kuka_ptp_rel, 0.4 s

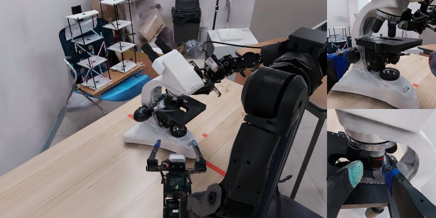R joints 47 45 -69 66 11 33 43, 348 -46 229, 26 95 -18, 90 -17 40, 26. L joints 4 -40 36 56 -8 -26 -84, 235 144 187, 61 -71 36, -76 -65 1, 93. Camera -135 617 768, 53 -59 -61, -75 -66 0

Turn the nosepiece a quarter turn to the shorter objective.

R: PTP_REL {A1 -1.00, A2 -1.65, A3 -0.27, A4 2.02, A5 3.38, A6 -1.08, A7 -4.60}
R: GRIP(27.4)
L: GRIP(94.4)
